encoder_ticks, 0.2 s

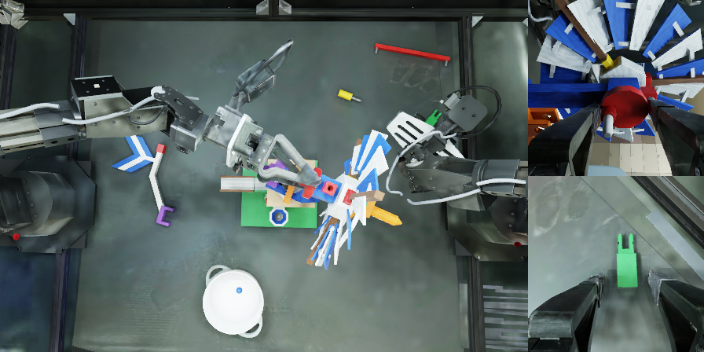R joints -15 5 56 -47 61 151, 173 -336 16, 56 -44 -71, -62 -78 0, 38. L joints 22 7 24 65 -52 -142, 34 -55 270, -40 -92 -5, 0 -5 100, 42. Camera 2 -4 694, 9 2 -100, 1 -100 -2
1879,2109,2684,1510,2743,3763,38,2301,2128,2322,2787,1457,428,42

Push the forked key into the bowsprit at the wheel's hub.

1870,2117,2688,1499,2735,3772,38,2301,2128,2322,2787,1457,428,0
